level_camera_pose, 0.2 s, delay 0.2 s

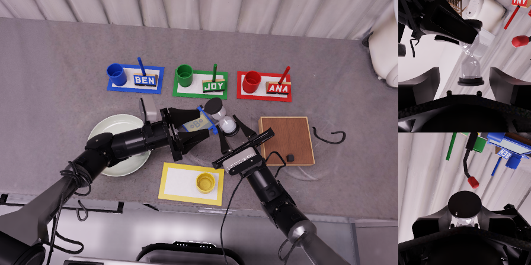R 76 585 241, -46 -1 89, -83 35 -43, 41. L 4 552 230, 95 0 30, -27 44 86, 67. Camera 762, 1 94 35, 100 -1 0
R519646310454499589417535457041 L501638308595500530473544586067

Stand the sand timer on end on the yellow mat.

R519646310453497588417535457000 L500632309595495531474543587068
